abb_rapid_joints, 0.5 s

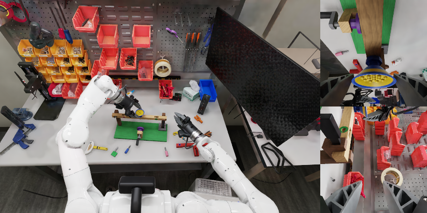R joints 28 4 -41 -120 -9 -11 -11, 511 -186 221, 78 62 0, 2 -3 100, 31. L joints -31 -70 46 -44 96 -4 84, 532 40 207, -5 -64 -76, 100 -9 0, 57. Camera -81 -61 1046, 62 -2 -78, 0 -100 3
T_ROB_R: MoveAbsJ [28.1,3.7,-40.8,-119.7,-9.2,-11.1,-10.7], vmax, fine, tool0;
T_ROB_R: g_MoveTo 31.1;
T_ROB_L: MoveAbsJ [-30.6,-69.9,45.9,-44.3,96.0,-4.2,84.1], vmax, fine, tool0;
T_ROB_L: g_MoveTo 57.5;

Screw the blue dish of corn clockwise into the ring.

T_ROB_R: g_MoveTo 31.0;
T_ROB_L: MoveAbsJ [-30.8,-69.5,46.0,-45.3,96.3,-4.3,83.2], vmax, fine, tool0;
T_ROB_L: g_MoveTo 72.5;
